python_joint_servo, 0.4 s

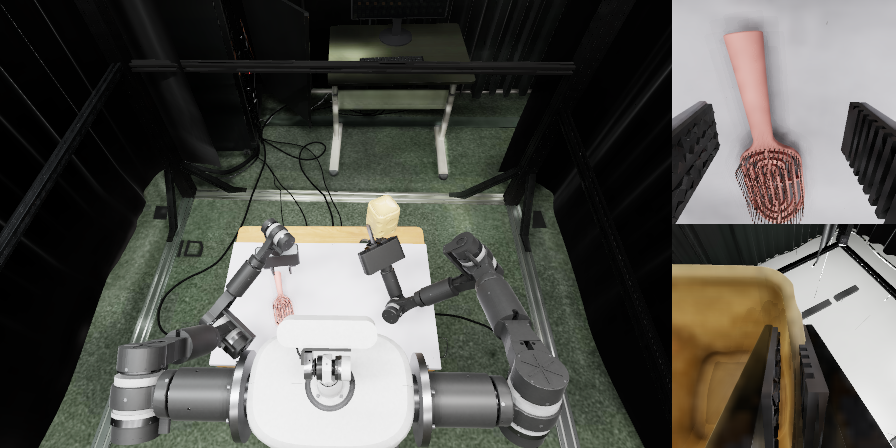R joints -26 92 -42 -73 -68 105 -41, 560 -104 323, 62 35 70, -50 87 0, 7. L joints -116 -98 130 -94 -12 119 -52, 515 215 104, -1 1 -100, 12 -99 -1, 56. Camera -169 -39 1387, 57 4 -82, 3 -100 -3
right.servo_j([-0.449, 1.601, -0.733, -1.282, -1.193, 1.829, -0.722])
right.gripper.move(0.007)
left.servo_j([-2.026, -1.713, 2.261, -1.638, -0.214, 2.079, -0.907])
left.gripper.move(0.056)

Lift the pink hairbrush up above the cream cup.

right.servo_j([-0.401, 1.552, -0.914, -1.245, -1.307, 1.765, -0.844])
right.gripper.move(0.000)
left.servo_j([-1.967, -1.680, 2.235, -1.598, -0.175, 1.973, -0.950])
left.gripper.move(0.045)
